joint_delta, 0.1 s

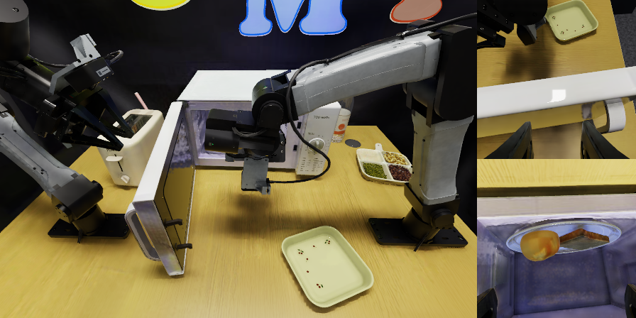R joints 89 112 93 -63 49 -96, 133 -7 159, 76 7 -65, -5 100 5, 89. L joints -112 41 69 -72 -16 -15, -27 216 297, -1 -74 -67, -100 2 0, 35. Camera -326 6 483, 79 4 -61, 4 -100 -2

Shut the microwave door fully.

R521385553391404718501 L500500500500500500501
